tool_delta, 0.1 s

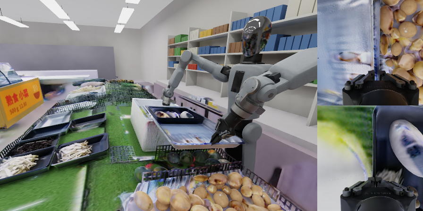R 34 556 1236, -19 89 -42, 33 -34 -88, 3. L 245 362 602, -40 89 23, 19 33 -92, 10. Camera 593, 0 29 96, 100 0 0

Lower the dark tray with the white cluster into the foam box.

R503503511500500500497 L500500500500500500490
